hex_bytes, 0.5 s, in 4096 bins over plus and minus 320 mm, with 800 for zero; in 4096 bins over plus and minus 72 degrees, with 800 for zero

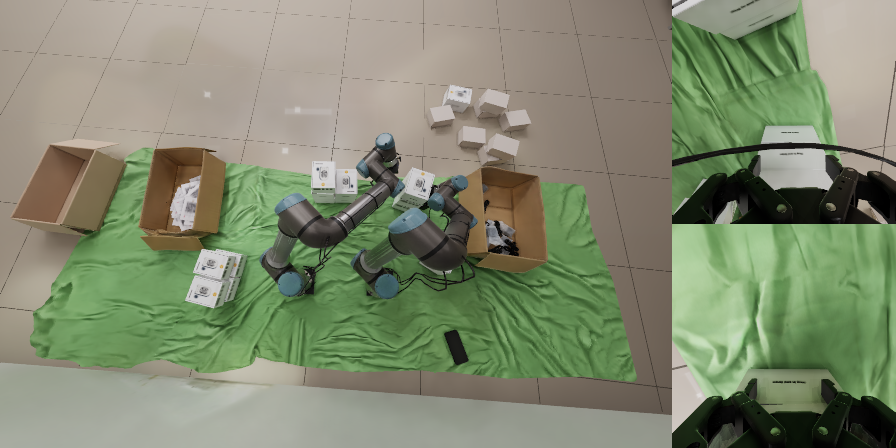R 504 1143 415, -21 98 8, -36 0 -93, 88. L 315 1003 479, 38 91 -14, 35 0 94, 88. Camera 1205, -1 97 23, 100 1 0

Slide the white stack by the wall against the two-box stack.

5BD7EA8897CA803722000B436DE5E07B480A763000
